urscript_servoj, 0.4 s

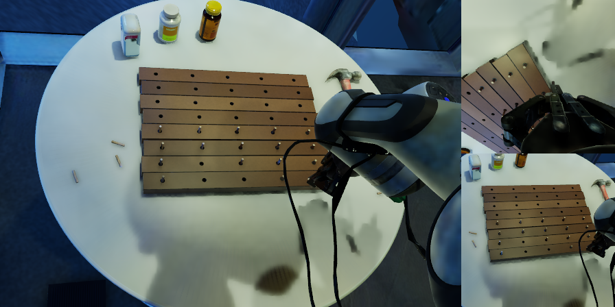R joints -41 16 16 -135 12 147 -98, 477 -180 91, 7 19 -98, -90 43 2, 4. Camera 105 192 850, 48 -22 -85, -6 -98 21
servoj([-0.7075, 0.2828, 0.2816, -2.3532, 0.2075, 2.5697, -1.7148])
rq_move(243)

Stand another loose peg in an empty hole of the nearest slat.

servoj([-0.8713, 0.3111, 0.4746, -2.3630, 0.6787, 2.4847, -2.1469])
rq_move(255)
